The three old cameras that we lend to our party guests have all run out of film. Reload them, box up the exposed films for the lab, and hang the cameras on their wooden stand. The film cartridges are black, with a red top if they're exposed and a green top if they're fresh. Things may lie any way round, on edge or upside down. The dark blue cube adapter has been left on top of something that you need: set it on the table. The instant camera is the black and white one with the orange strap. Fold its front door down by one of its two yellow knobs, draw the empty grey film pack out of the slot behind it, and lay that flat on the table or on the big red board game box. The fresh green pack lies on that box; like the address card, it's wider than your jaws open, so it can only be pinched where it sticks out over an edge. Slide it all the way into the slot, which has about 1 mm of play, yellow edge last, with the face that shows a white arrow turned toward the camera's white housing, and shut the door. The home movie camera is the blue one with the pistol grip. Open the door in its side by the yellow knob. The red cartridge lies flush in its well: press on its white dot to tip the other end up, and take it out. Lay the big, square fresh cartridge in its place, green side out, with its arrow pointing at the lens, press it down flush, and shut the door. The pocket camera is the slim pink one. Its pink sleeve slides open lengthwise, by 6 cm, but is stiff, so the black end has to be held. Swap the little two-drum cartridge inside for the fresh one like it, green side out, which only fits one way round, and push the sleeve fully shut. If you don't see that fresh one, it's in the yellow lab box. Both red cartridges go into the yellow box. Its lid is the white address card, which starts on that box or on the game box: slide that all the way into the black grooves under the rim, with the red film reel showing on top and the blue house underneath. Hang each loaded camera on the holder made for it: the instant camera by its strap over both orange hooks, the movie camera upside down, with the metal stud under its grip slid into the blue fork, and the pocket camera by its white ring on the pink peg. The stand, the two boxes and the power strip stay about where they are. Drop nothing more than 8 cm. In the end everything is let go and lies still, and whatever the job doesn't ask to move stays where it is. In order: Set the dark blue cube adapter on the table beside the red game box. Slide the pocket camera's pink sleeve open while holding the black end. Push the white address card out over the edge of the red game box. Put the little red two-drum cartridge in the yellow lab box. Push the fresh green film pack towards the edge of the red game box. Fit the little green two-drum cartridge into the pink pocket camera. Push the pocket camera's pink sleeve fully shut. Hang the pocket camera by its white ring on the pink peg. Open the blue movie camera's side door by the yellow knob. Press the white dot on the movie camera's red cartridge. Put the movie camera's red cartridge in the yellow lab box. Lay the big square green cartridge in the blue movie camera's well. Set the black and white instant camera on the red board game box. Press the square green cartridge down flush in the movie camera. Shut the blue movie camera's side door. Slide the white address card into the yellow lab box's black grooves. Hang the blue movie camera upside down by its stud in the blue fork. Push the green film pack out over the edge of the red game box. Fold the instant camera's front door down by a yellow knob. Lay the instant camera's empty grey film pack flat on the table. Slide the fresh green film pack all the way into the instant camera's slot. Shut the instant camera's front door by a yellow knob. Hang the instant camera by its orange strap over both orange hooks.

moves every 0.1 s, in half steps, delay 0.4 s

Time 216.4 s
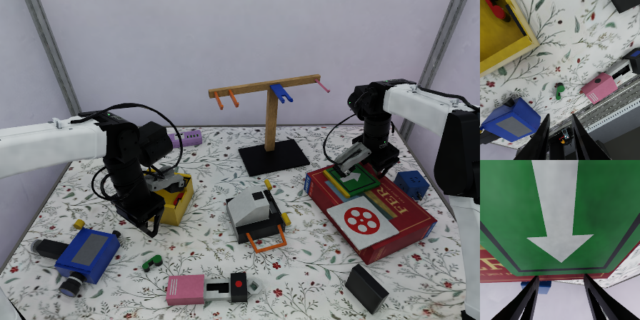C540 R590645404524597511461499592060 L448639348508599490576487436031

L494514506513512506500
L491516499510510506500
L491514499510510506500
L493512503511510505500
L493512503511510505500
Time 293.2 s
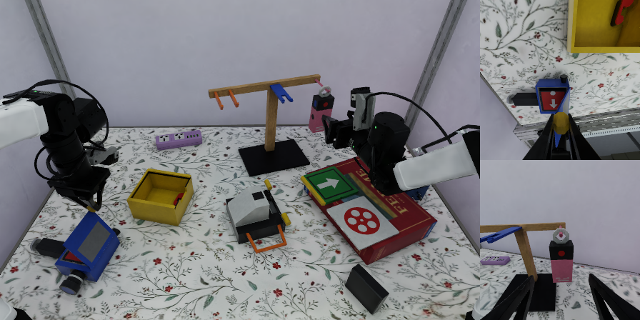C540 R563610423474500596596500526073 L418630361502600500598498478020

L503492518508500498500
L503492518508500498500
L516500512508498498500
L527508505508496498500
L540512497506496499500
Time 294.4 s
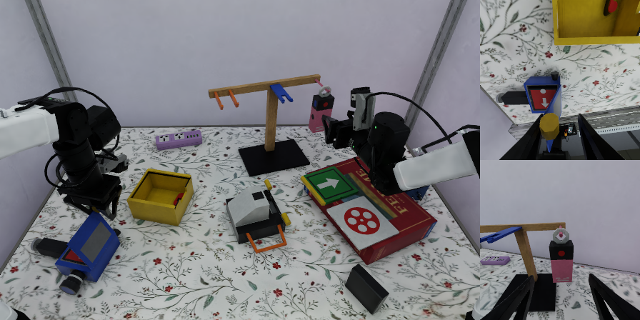C540 R563610423474500596596500526073 L424632357501600498597499476049

L544520476498490499500
L544526476498490499500
L531520484498490499500
L519516493498492499500
L508510498498492499500
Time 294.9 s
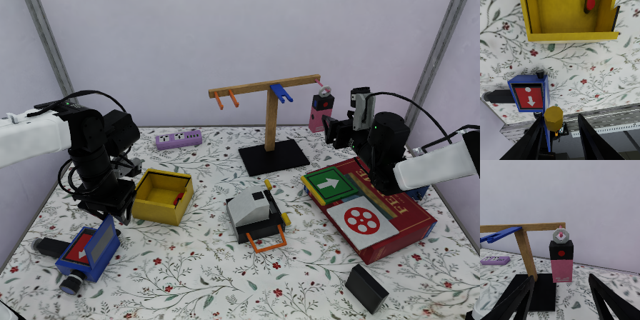C540 R563610423474500596596500526073 L434633353501600499597499476049

L504510500498494499500
L503492499498494499500
L500472500
L485456505
L469442511
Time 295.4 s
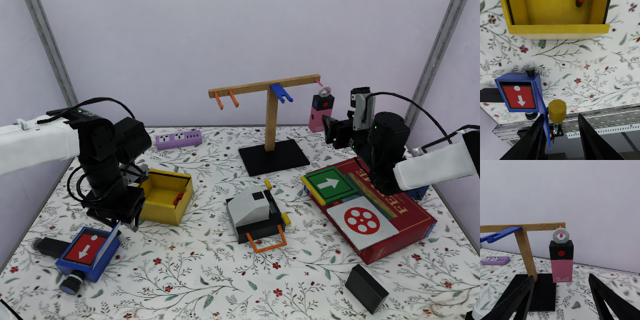C540 R563610423474500596596500526073 L437634351501600499598499478049

L445454512
L421472512
L415490510497502501495
L421504512497506501495
L446510503497508501494
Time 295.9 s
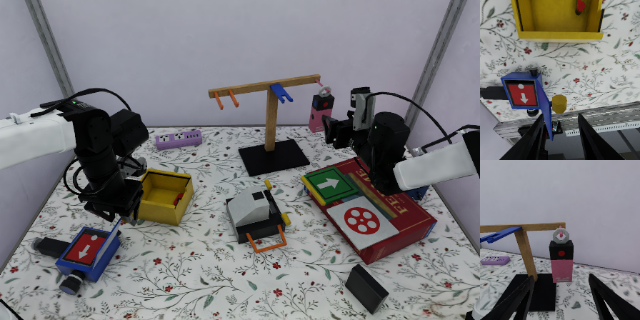C540 R563610423474500596596500526073 L436629352502600500598498480049

L454522502494508501494
L462524504497508501494
L461524509498506499494
L473518509500504500494
L479516510503506499494
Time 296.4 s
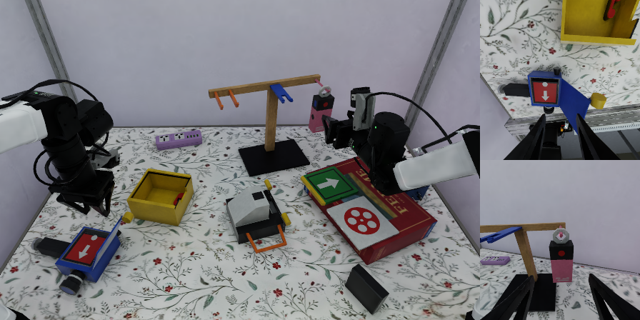C540 R563610423474500596596500526073 L422628355502600499598498483041

L482516510501504498494
L477518509500504500494
L477516509500502500494
L480516509500502500494
L480518506500502500494
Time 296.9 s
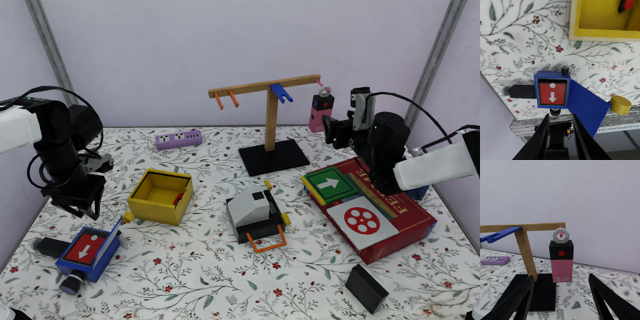C540 R563610423474500596596500526073 L417631356501600498598498481031

L479518508500502500494
L482516505500502500494
L490512505500502500494
L493510503498502499494
L494508501498502499494
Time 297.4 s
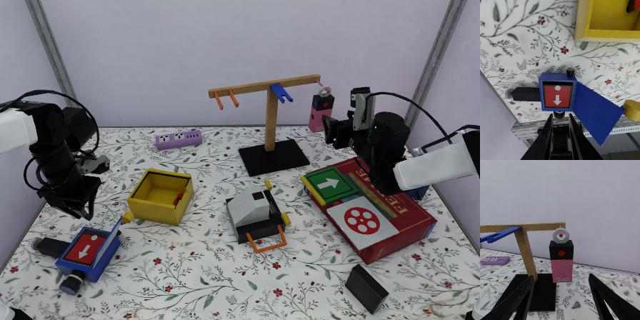C540 R563610423474500596596500526073 L413633357502600498598498481020

L494508501497500501495
L494508501497500501495
L494508501497500501495
L497508501497500501495
L498506499
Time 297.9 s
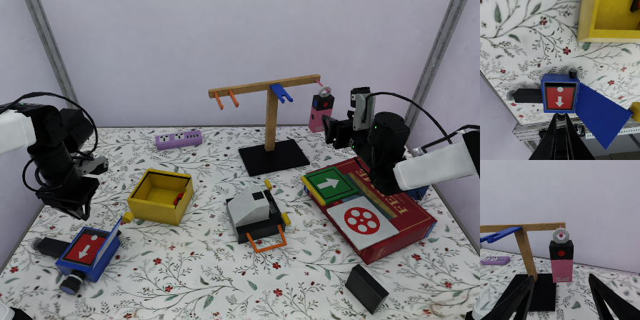C540 R563610423474500596596500526073 L412634357502600499598498480011

L500506500
hold
hold
hold
hold
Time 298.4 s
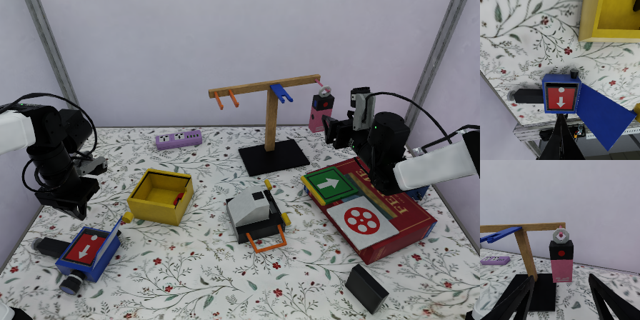C540 R563610423474500596596500526073 L412634358502600498598498480000

hold
L500512500
L502526501503502499500
L502540501503504499500
L504544505503506499500
L505530510506504499500
L504528512506504499500
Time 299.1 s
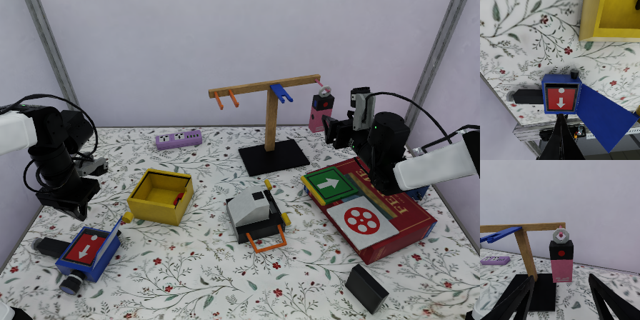C540 R563610423474500596596500526073 L412636357502600498598498480000

L504526512
L505526508
L503518507
L503516507
L503514507
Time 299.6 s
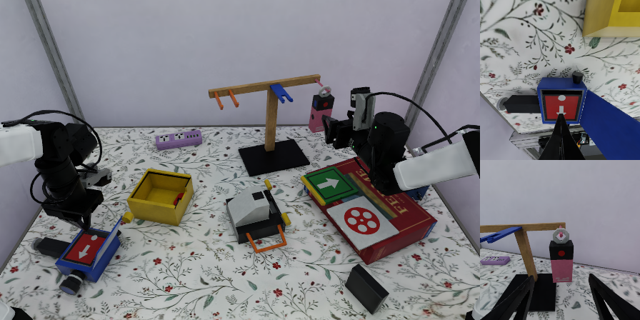C540 R563610423474500596596500526073 L412643357502600497598498478000

L502518504
L503520502
L503518502
L502512504
L502506504
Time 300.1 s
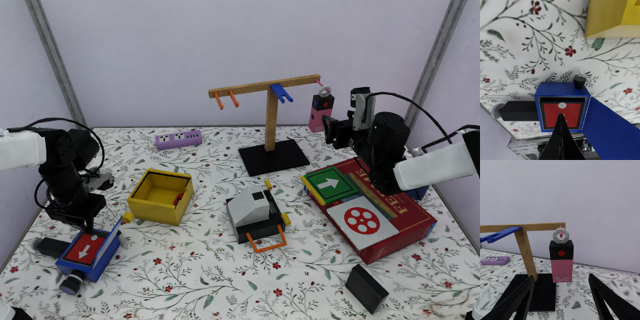C540 R563610423474500596596500526073 L412647357502600498597498478000

L502502504
hold
hold
hold
hold
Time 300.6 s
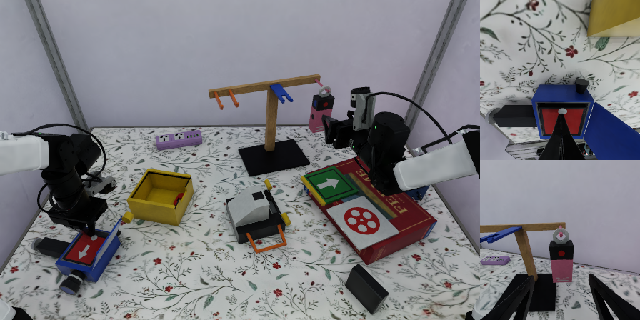C540 R563610423474500596596500526073 L412649357502600499597498478000

L503506499
L502510501
L502514501
L503516502
L503516502
L502516504
L502516504
L502516501
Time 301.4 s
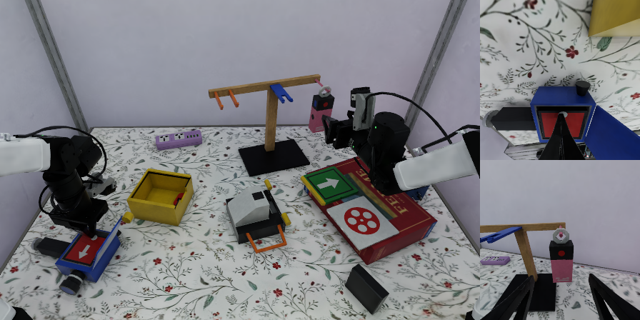C540 R563610423474500596596500526073 L412651357502600498597498478000

L501514498
L500508493
L499508490
L499508490
L499508490
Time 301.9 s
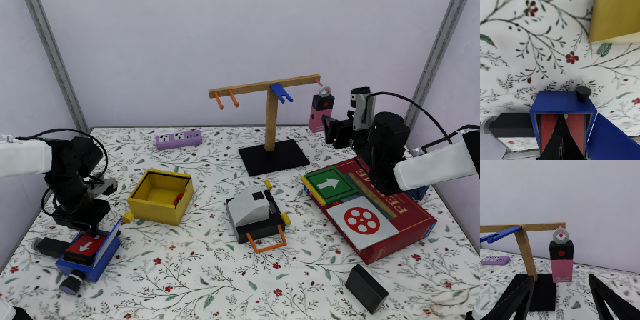C540 R563610423474500596596500526073 L412652359502600501597498477000

L499508490
L499508490
L499508490
L499508490
L499508490
L498508492
L498492489
L498478489
L495464478497500501540
L492452464497500501540
L486444451496500502540
L485444448501500503540
L485452453501500503540
L486466465501498503525
L487470473501498503506
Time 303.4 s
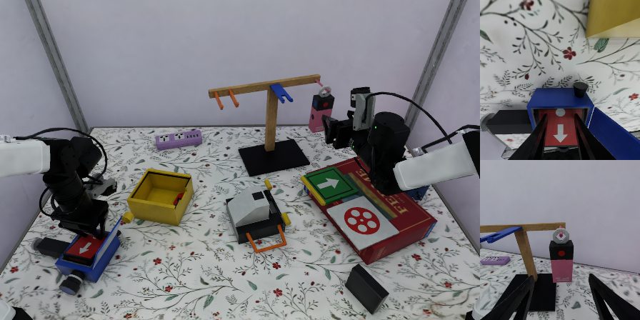C540 R563610423474500596596500526073 L412650356503600499597496477043

L486474477
L486472477
L487470480
L487470483
L487472483
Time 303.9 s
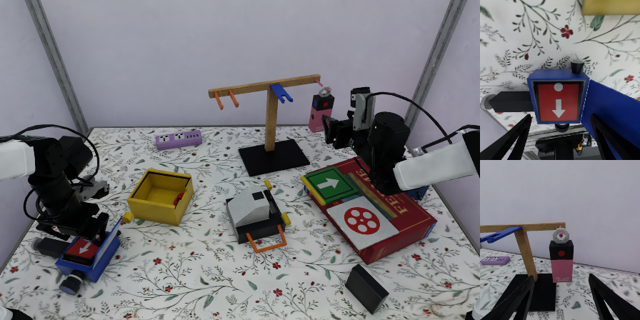C540 R563610423474500596596500526073 L411646349503600497597496477085

L486474481
L488476485
L489478491
L492480495
L492482497
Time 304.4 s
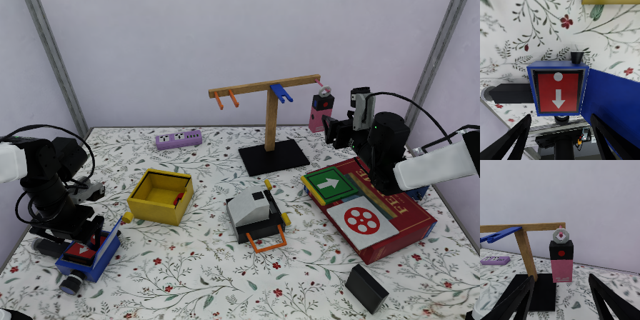C540 R563610423474500596596500526073 L411644347503600497597496477085

L491482499
L491482499
L493484500
L494488501
L498492503
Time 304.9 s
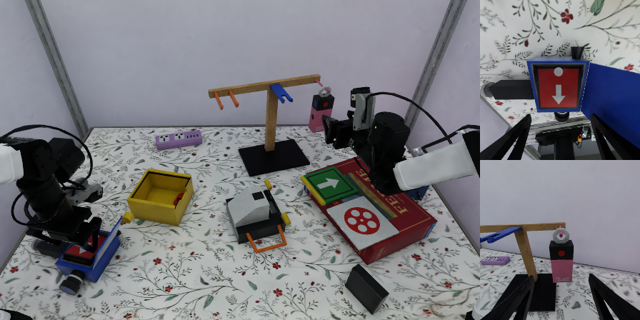C540 R563610423474500596596500526073 L410643345503600497597496477085

L498494506
L500496507
L500496507
L502496508
L502496508
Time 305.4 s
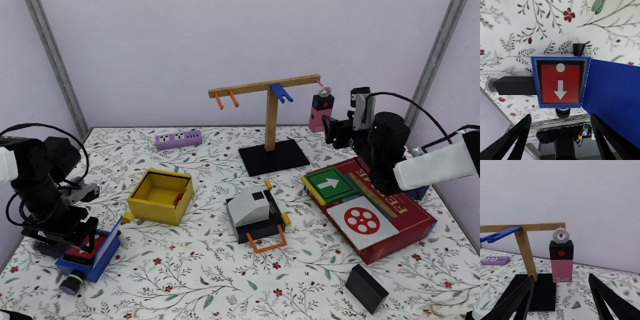C540 R563610423474500596596500526073 L409641344502600498597497478085

L500496507
L501498506
hold
hold
hold
L500514500
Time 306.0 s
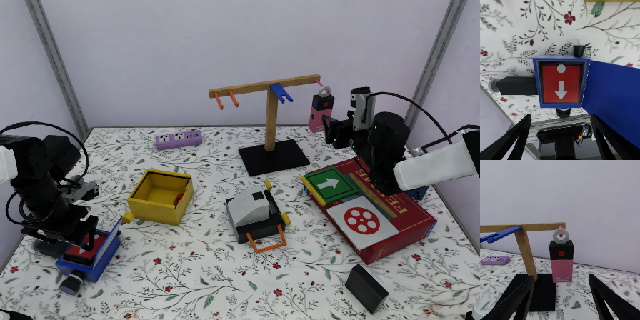C540 R563610423474500596596500526073 L409641345502600499597498478085

L500528500
L501538498
L499546494
L498548492
L500538493
L499534494
L500534493
L499538490
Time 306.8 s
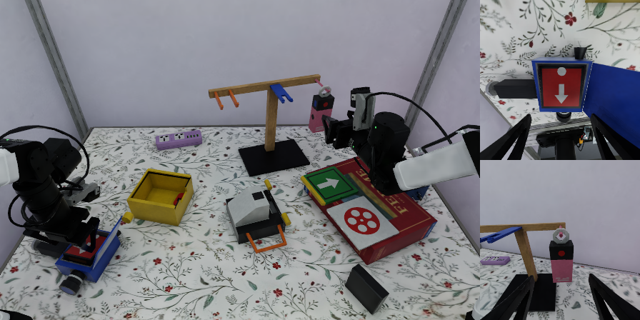C540 R563610423474500596596500526073 L409643345502600500597498478085

L499540487494500501500
L499534490
L499528490
L499522490
L499522487
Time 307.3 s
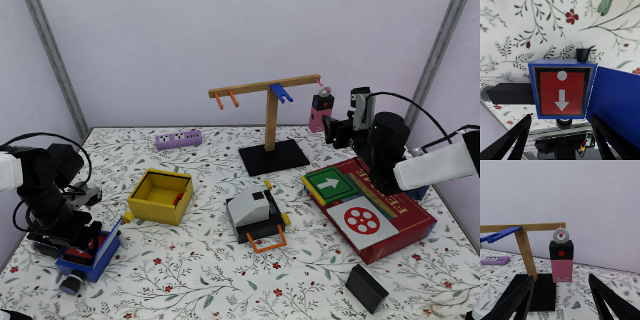C540 R563610423474500596596500526073 L409647346502600500597498478085

L499520487
L500520486494500501500
L499516487
L500510493
L501504498
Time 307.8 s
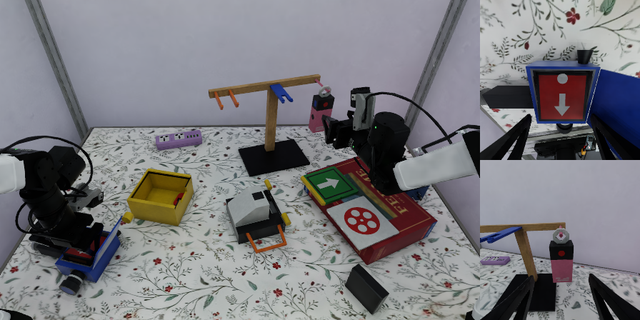C540 R563610423474500596596500526073 L409648346502600501597498478085

hold
hold
hold
R490484496496498500500 L500500500
R481468493491496499500 L498498499
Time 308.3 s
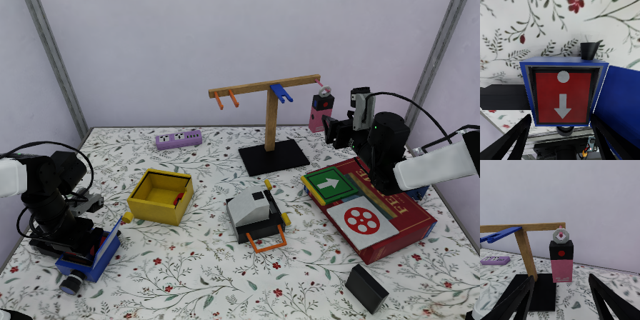C540 R563610423474500596596500526073 L409651344502600499598498478085

R465462480483492501500 L498498499498500499470
R452460472478490500500 L500498500498500499471
R444474465471488501500 L500498500500500500481
R444494457465488499500 L497496501500500500486
R450516452461490499500 L497496501500500500486
R455524448457492497500 L497498501500500500486
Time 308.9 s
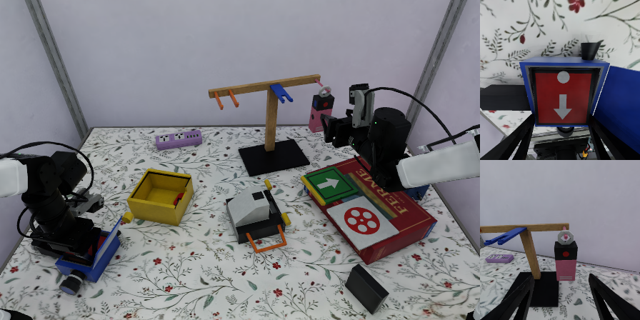C540 R559606420471505595596501529073 L409651344502600498597498478070

R460526444458492495500 L499496502
R465524440461494494500 L499496502
R470522436464494494500 L499498502
R474524433464496494500 L498498503
R477526431465496492500 L498496503
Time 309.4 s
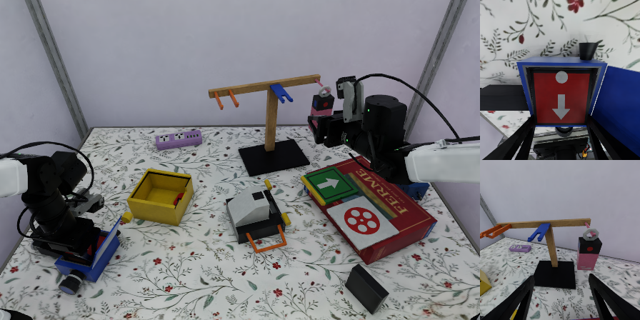C540 R548605409462523590592505538073 L409651344502600498597498478070

R483526430463496491500 L501496503
R489526427464496489500 L501498503
R493526425464496489500
R494524423467498489500
R497524422467498489500
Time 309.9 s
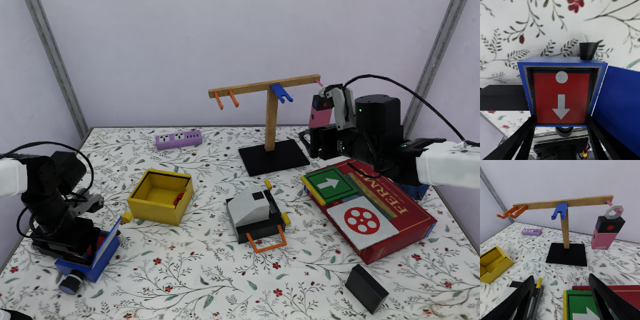C540 R542607397458539582590509542073 L409651344502600498597498478070

R503526421468498487500
R508528420468498487500
R514526419469500485500
R515530417469500482500
R520534416468500480500
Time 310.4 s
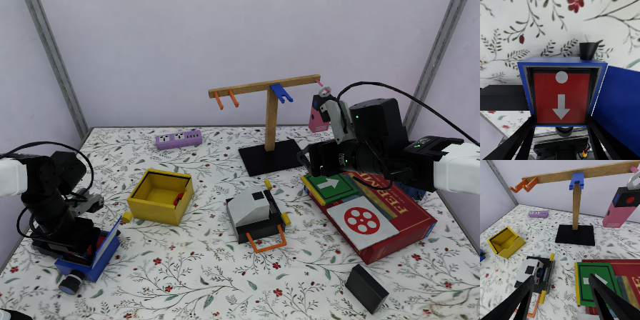C540 R539611380456556570588511546073 L409651344502600498597498478070

R526536417468500480500
R531536418468500480500
R535532418471500479500
R538534418472500477500
R541538417472500477500
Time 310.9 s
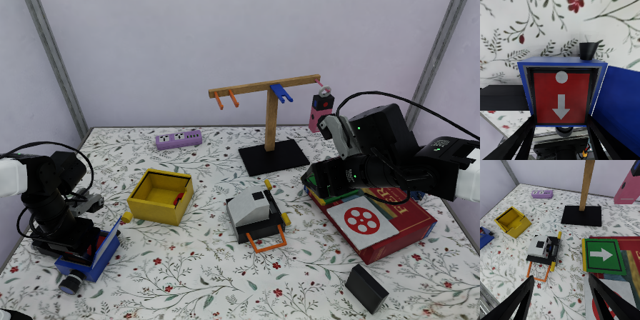C540 R540614366458568560587512548073 L409651344502600498597498478070

R545542417471500475482
R550546418469500474482
R555552417469500471488
R560554417470500469500
R562556416471500467500
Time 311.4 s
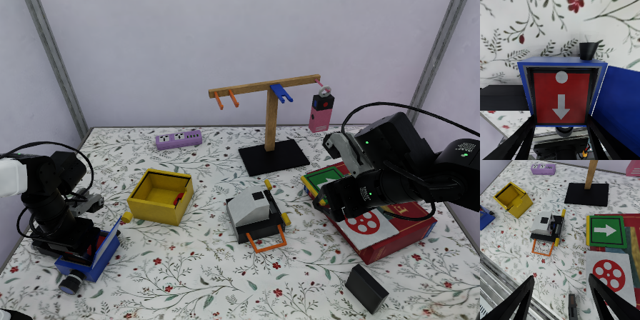C540 R544615350461578549586511550068 L409651344502600498597498478070

R566556419471502467500
R568556422474502467500
R570556426474502467500
R558548447479502470500
R556546453480504471500
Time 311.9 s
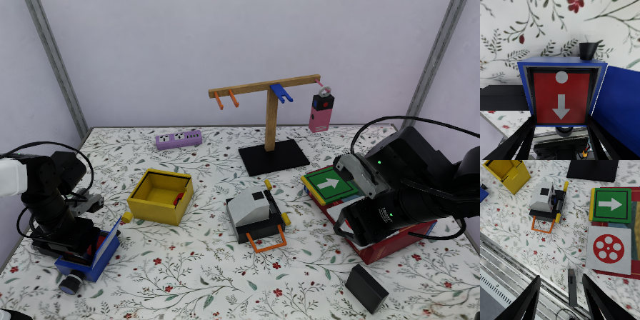C540 R549619338467586539585509552056 L409651345502600498597498478070

R552546459482504472500
R550548458482502472500
R545538467486502477500
R538538474487504480500
R533538481488504481500
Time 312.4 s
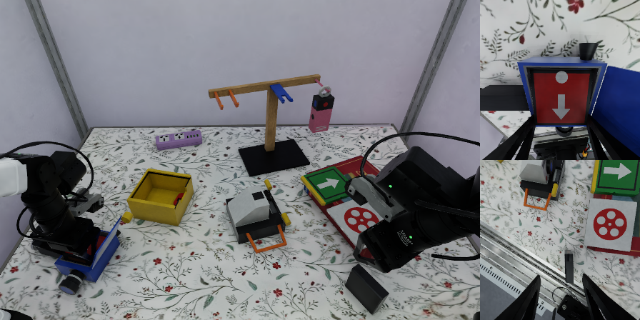C540 R556623328475592531584505553056 L409651345502600499597498478070

R532540483488504481500
R530540483488502481500
R529538485490502482500
R529536485492502483500
R526534486492502483500
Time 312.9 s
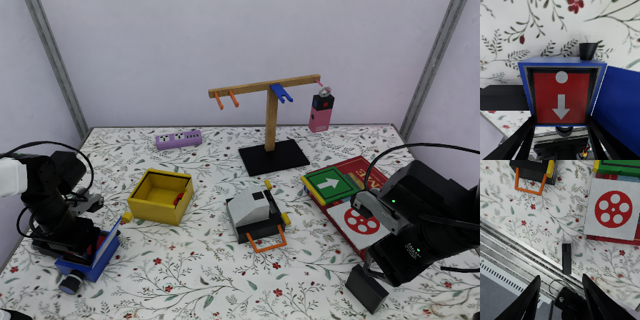C540 R560627324479594527584503554056 L409651345502600499597498478070

R522528488492502486500
R519522493494502487500
R518520495494504487500
R518518495494504487500
R518518495494504487500
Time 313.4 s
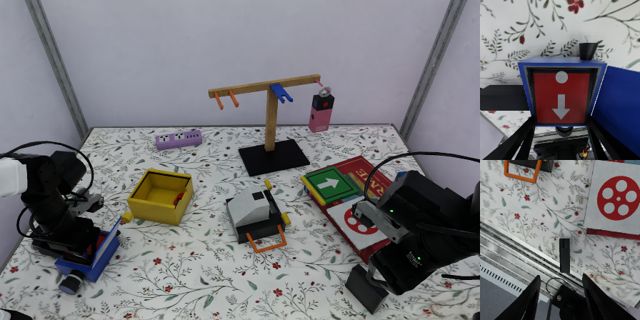C540 R562631322482595525584502554056 L409651345502600499597498478070

R516518494494502487500
R516516494495502490500
R513512494496502491500
R510508495495502492500
R507504497
R504502498
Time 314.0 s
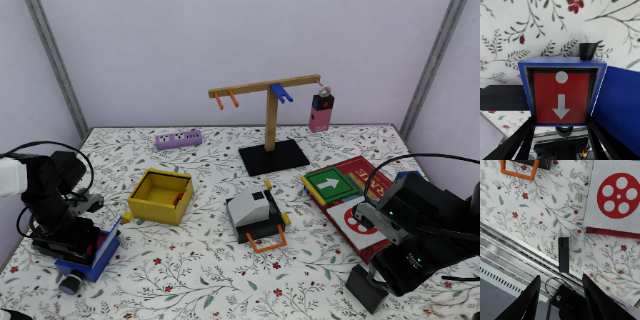C540 R563632322484596525585501553056 L409651345502600499597498478070

hold
hold
R499496502
R499496502
R499496502
